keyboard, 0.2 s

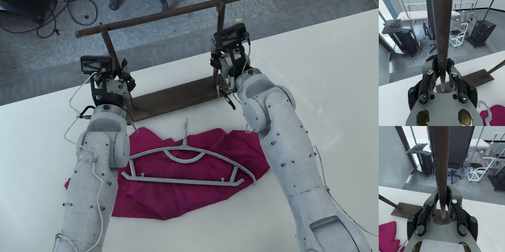R 70 677 530, -45 14 88, 89 -1 46, 15. L -180 683 461, 2 15 99, 100 -1 -1, 13. Camera 918, 0 92 39, 100 0 0

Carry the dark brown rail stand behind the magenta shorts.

R> x15 L> x13
